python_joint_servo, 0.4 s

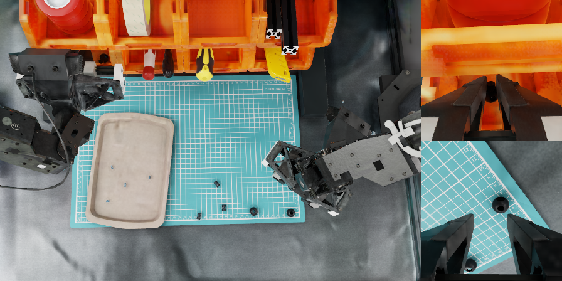R joints 23 3 38 -1 47 152, -118 -184 44, 0 3 -100, -62 -78 -2, 28. L joints -17 3 39 65 88 -134, 105 178 176, 94 -3 -34, -3 -100 -1, 5. Camera -176 -5 800, 18 -4 -98, -3 -100 3
right.servo_j([0.402, 0.061, 0.665, -0.015, 0.821, 2.655])
right.gripper.move(0.028)
left.servo_j([-0.304, 0.058, 0.676, 1.139, 1.539, -2.332])
left.gripper.move(0.005)

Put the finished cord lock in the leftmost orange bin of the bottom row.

right.servo_j([0.422, 0.084, 0.646, 0.003, 0.852, 2.658])
left.servo_j([-0.304, 0.058, 0.674, 1.139, 1.539, -2.332])
left.gripper.move(0.000)
